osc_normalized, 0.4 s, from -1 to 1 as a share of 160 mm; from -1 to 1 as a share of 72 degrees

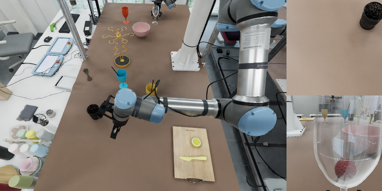R 272 -696 58, 17 92 -34, 98 -18 0, 45. L 516 820 276, 23 0 -97, -25 -97 -6, 87. Camera 375 1109 1021, 1 -56 -83, -100 -3 1

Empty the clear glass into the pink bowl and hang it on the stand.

[0.002, 0.015, -0.003, -0.001, 0.002, -0.001, 1.00, 0.000, 0.000, 0.000, 0.000, 0.000, 0.000, -1.00]
